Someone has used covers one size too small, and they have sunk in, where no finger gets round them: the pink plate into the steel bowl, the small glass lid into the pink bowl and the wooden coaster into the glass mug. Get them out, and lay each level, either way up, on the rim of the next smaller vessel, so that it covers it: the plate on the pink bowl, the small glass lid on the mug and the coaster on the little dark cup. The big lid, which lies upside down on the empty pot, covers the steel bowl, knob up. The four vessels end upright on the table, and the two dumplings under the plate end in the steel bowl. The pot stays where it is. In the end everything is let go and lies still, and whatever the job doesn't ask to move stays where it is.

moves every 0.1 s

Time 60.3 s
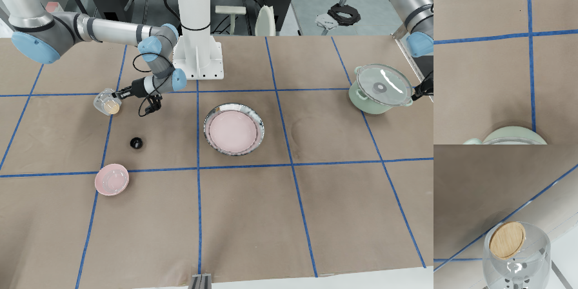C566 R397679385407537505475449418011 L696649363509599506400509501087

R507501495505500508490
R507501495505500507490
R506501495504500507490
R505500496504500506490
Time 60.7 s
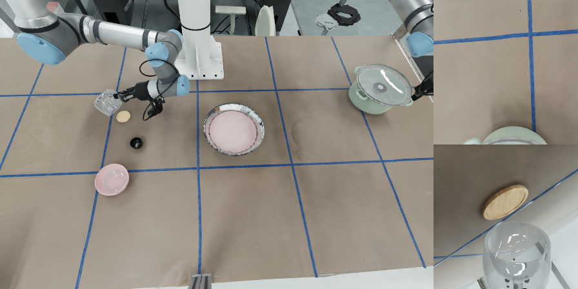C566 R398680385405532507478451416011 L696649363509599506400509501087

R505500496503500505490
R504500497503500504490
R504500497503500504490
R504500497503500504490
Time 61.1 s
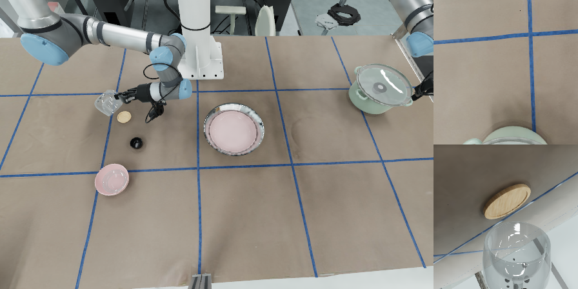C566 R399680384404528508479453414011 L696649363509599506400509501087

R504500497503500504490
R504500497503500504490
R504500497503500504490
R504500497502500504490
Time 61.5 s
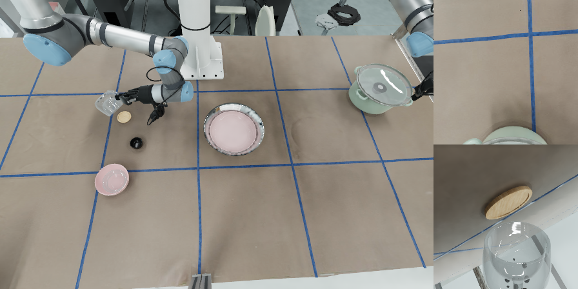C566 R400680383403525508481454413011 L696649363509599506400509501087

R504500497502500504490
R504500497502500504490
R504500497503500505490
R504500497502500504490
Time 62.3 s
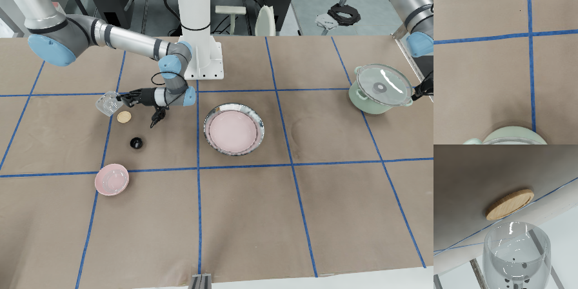C566 R401680383402519509483456412011 L696649363509599506400509501087

hold
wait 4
R495499503496500495490
R491497506493500491490
R486495509491500487490
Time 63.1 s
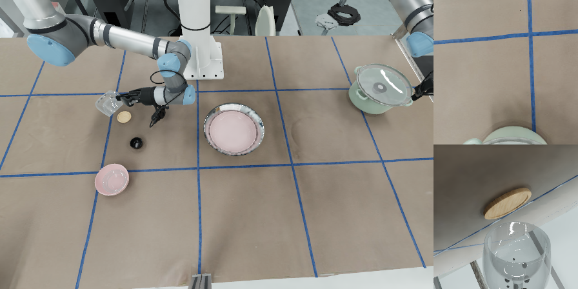C566 R401679383403522508482455413011 L696649363509599506400509501087

R487496509492500488490
R486496511491500487490
R485496512491500486490
R484495513490500485490
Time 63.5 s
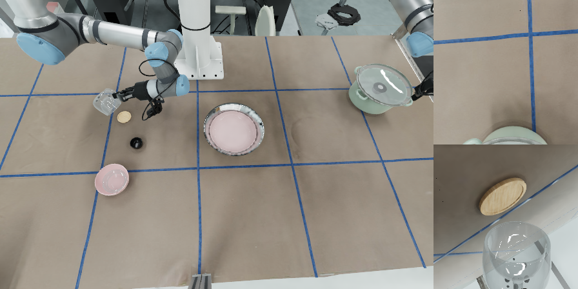C566 R397678385406533506477450416011 L696649363509599506400509501087

R487496511492500488490
R486495511491500487490
R485495512490500485490
R485495512489501484490
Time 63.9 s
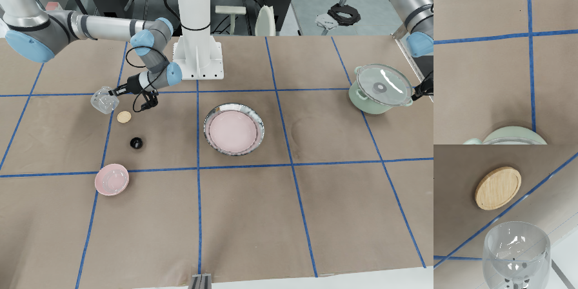C566 R394677387410544503471447420011 L696649363509599506400509501087

R483495511487501481490
R481495510485502479490
R485496508488502483490
R485496503486503482490
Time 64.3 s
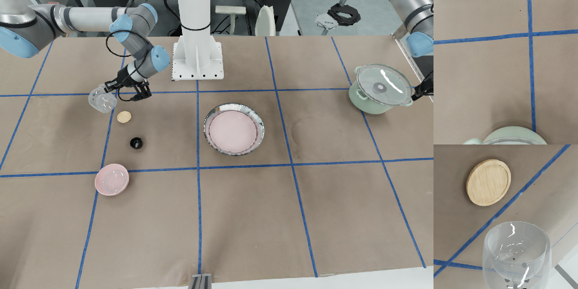C566 R390676389418557499462443427011 L696649363509599506400509501087

R485497500485504480490
R485498495483505478490
R486499491482506476490
R486499488481507476490
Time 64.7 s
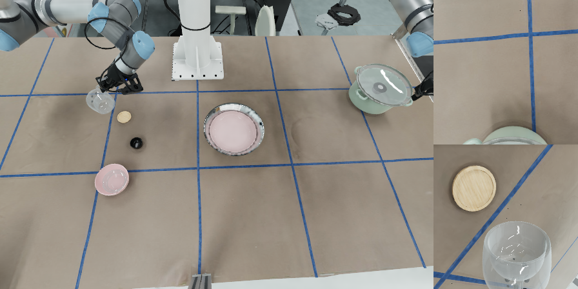C566 R386676388429570493449442436011 L696649363509599506400509501087

R486499486480508476490
R487500485480508476490
R487500485479508476490
R488501485478508476490
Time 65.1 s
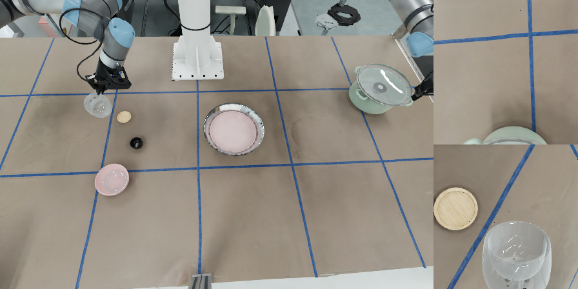C566 R383676385443581484434444450011 L696649363509599506400509501087

R488501485478508476490
R489502486478508477490
R489503486478508477490
R490504487477509477490
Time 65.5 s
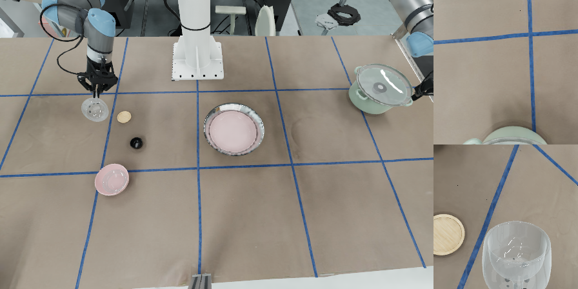C566 R380677381458586472421450465011 L696649363509599506400509501087

R490505487477509478490
R491507486476509478490
R491508486476508479490
R491510486476508479490
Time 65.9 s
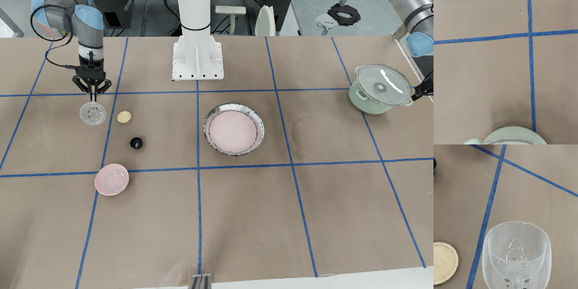C566 R378678377471585457411460480011 L696649363509599506400509501087

R491511486475508480490
R491513485475508480490
R492513485475508481490
R494511489481506485490
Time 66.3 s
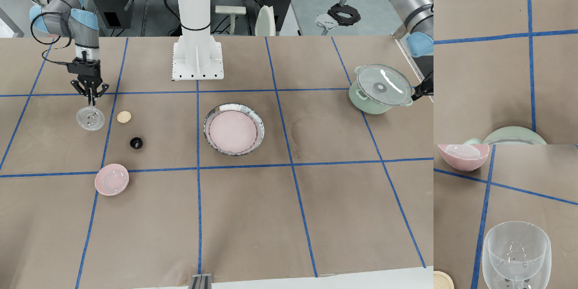C566 R376681373481579441404472494011 L696649363509599506400509501087

R495511489482506486490
R495511490483505488490
R495511490484505489490
R496511491484505490490
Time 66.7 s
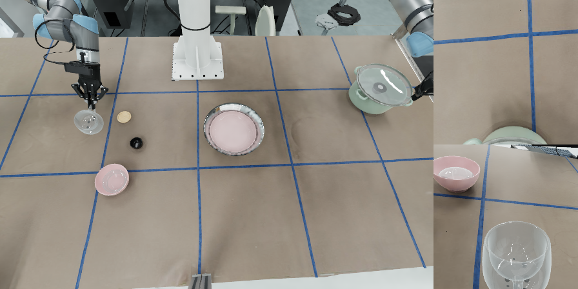C566 R375684370486571431402482502011 L696649363509599506400509501087

R496511491485504490490
R497510492486504491490
R498510492487503492490
R499508494490503493490
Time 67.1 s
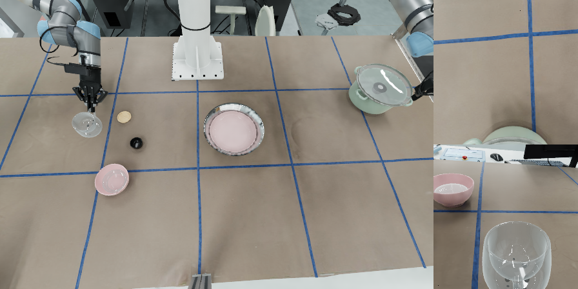C566 R374686368488563423401490507011 L696649363509599506400509501087

R500507495492502494490
R500507496493502495490
R500507497493502496490
R500507497494502496490
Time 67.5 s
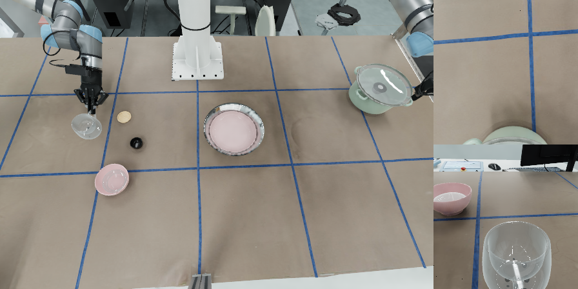C566 R374688367489558419401495509011 L696649363509599506400509501087

R500507497494502496490
R500507498495501497490
R500506498495501497490
R500506499497501498490
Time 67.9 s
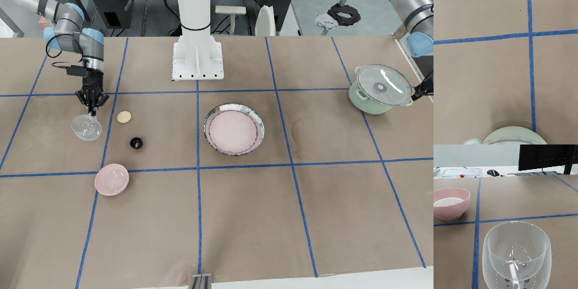C566 R374689366490555417401498511011 L696649363509599506400509501087

R500505499
R500505500
R500505500
R500505500499500499490
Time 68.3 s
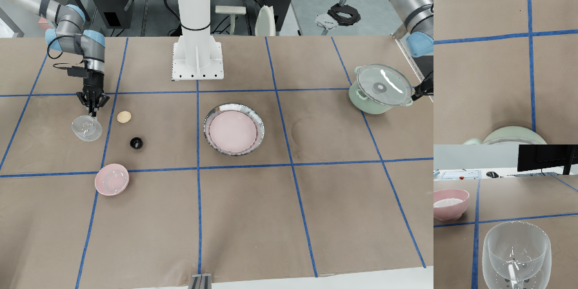C566 R373690365490554416401499511011 L696649363509599506400509501087

R500505500
R500504500
R501504501
R501504501
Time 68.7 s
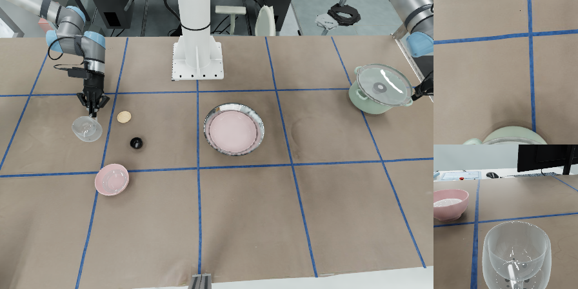C566 R373691365490553416401499511011 L696649363509599506400509501087

R501505501
R501505501
R501504501
R501503501
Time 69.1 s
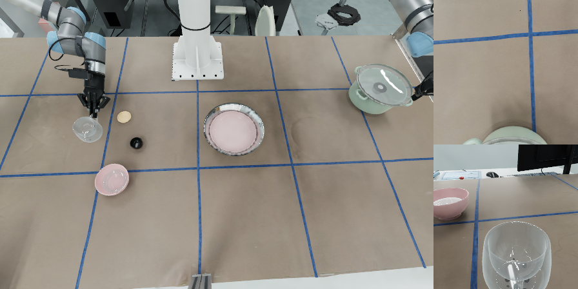C566 R373692365490553416401500511011 L696649363509599506400509501087

R501502501
hold
hold
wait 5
R499500500499500500535
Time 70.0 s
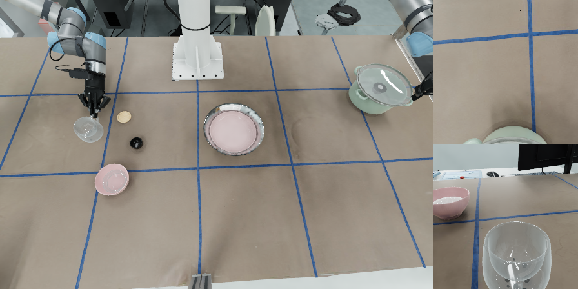C566 R374693366490553416401500511011 L696649363509599506400509501087

R499500500499500500535
R499500500499500500535
R499499500500500500535
R499500500500500500526
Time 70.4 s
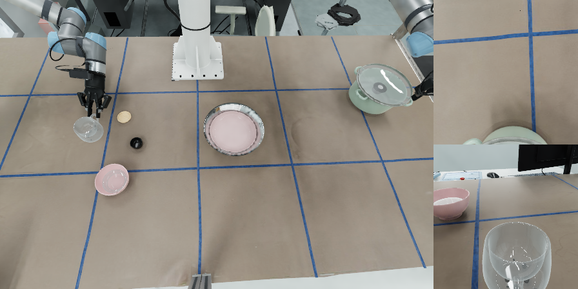C566 R374693366491553415401500511040 L696649363509599506400509501087

R499499500500500500512
R501484513
R502469526
R504451530500500500510
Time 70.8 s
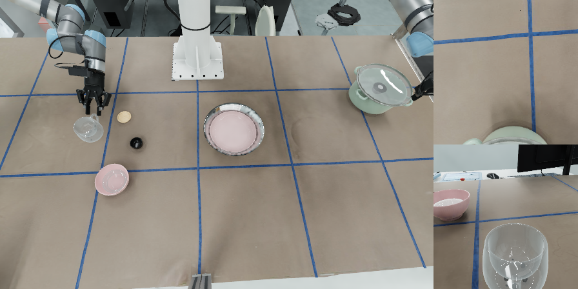C566 R374690368490553415401500511046 L696649363509599506400509501087

R504437530500500500510
R504427525500500500521
R503421520500500500521
R503418517500500500524
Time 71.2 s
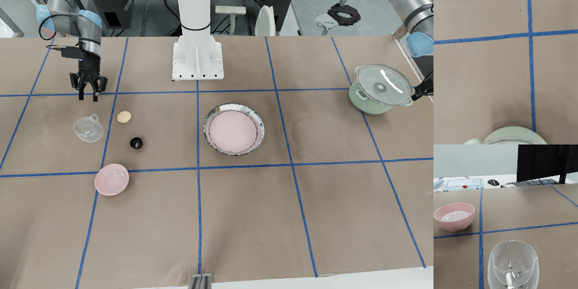C566 R374674375490553416401500511060 L696649363509599506400509501087

R503416515500500500522
R502436511500500500513
R502455507500500500511
R501474503
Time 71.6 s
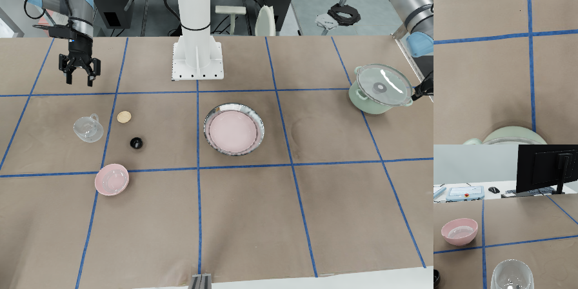C566 R375658378490553415401500511077 L696649363509599506400509501087

R501487502
R501494501
R501497500
hold
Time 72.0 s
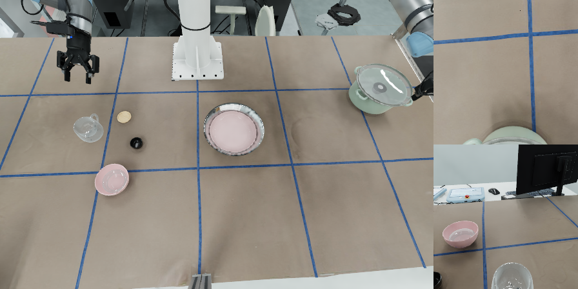C566 R375655378490553415401500511077 L696649363509599506400509501087

hold
hold
hold
hold
R498502500501501500500
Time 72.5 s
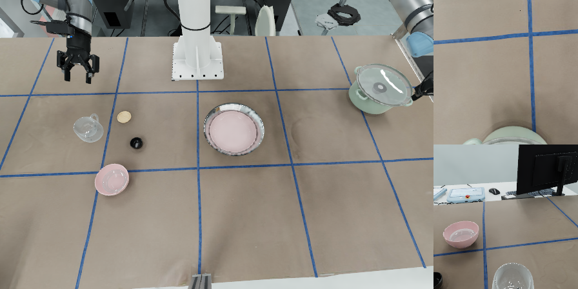C566 R375655378490553416401500511077 L696649363509599506400509501087

R495507500502503500500
R490515501505507501500
R485524501508511501500
R481534503511515501500
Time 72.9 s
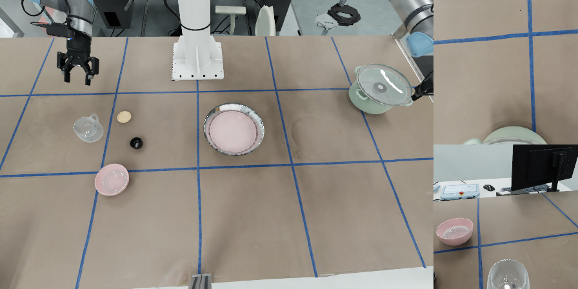C566 R373658378486555418401499516077 L696649363509599506400509501087

R480542505515518500500
R481550507518521499500
R486555509522522498500
R494558510525523496500
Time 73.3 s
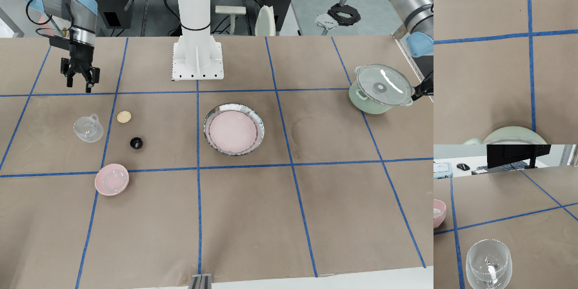C566 R368669379473566430405496532077 L696649363509599506400509501087

R505559511527523493500
R517557510529522490500
R529553509530520488500
R541546505530517485500
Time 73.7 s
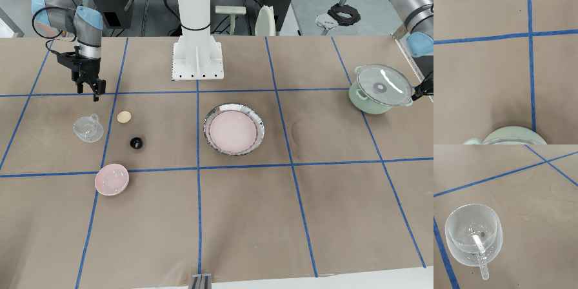C566 R370683382467582453412492548077 L696649363509599506400509501087

R551538501529515483500
R560528496528512481500
R565518491526509479500
R567509487524506479500
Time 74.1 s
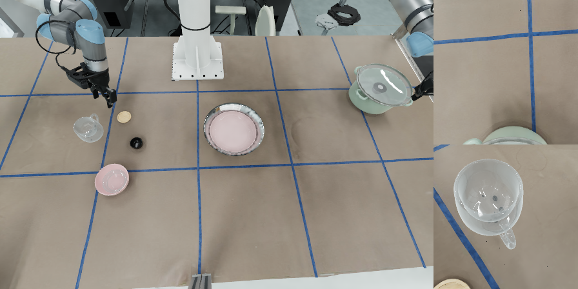C566 R383691381477595477417493555077 L696649363509599506400509501087

R566501484522504479500
R561494483519502481500
R554490483516501483500
R544489485512500486500
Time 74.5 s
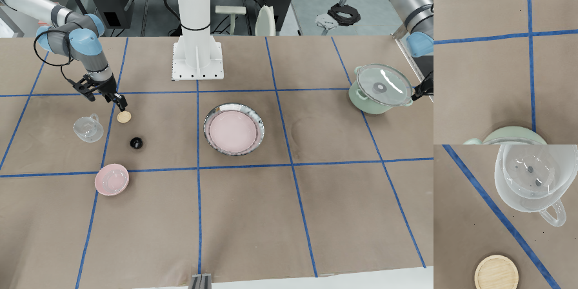C566 R398690378492600494418497557077 L696649363509599506400509501087

R532490489508500490500
R521493493505500493500
R512496496503500496500
R506498498
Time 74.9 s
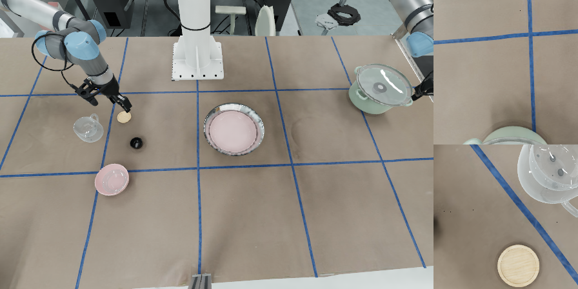C566 R404688375499600499417500556077 L696649363509599506400509501087

R503499499
hold
hold
hold
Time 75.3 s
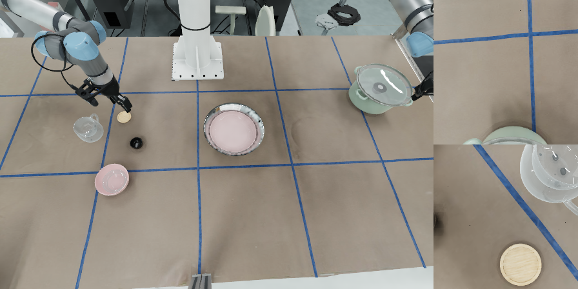C566 R405688375500600500417500556077 L696649363509599506400509501087

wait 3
R496517497
R488548493
R483563491
R485556493
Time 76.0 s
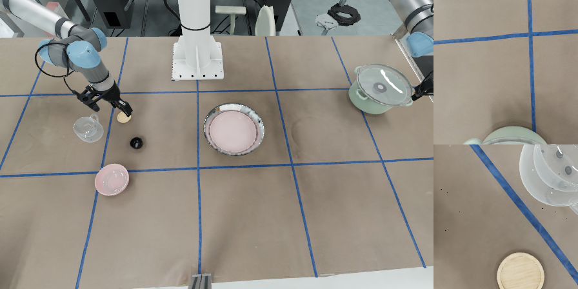C566 R403696374500600500418500557077 L696649363509599506400509501087

R489540496
R494523498
R497511499
R499504500
